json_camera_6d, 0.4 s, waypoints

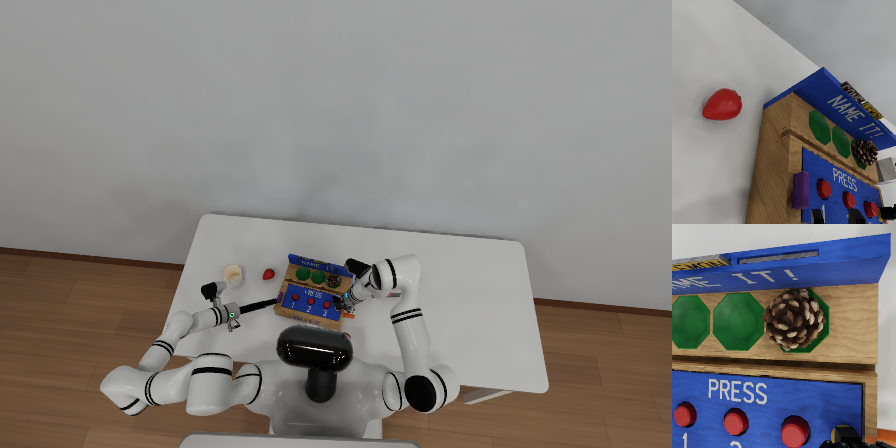R 10 302 1351, -31 42 86, 92 36 15, 0. L -230 274 1303, 67 -6 74, 70 -27 -66, 25. Camera 1396, 1 -51 -86
{"right": {"position": [0.010, 0.302, 1.351], "rotation": [0.246, -0.834, 0.494, 0.920, 0.362, 0.154], "gripper": 0.000}, "left": {"position": [-0.230, 0.274, 1.303], "rotation": [-0.240, -0.962, 0.133, 0.703, -0.267, -0.659], "gripper": 0.025}}

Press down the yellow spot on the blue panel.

{"right": {"position": [0.009, 0.306, 1.356], "rotation": [0.248, -0.832, 0.496, 0.918, 0.365, 0.153], "gripper": 0.000}, "left": {"position": [-0.224, 0.293, 1.294], "rotation": [-0.495, -0.860, 0.124, 0.494, -0.396, -0.774], "gripper": 0.026}}
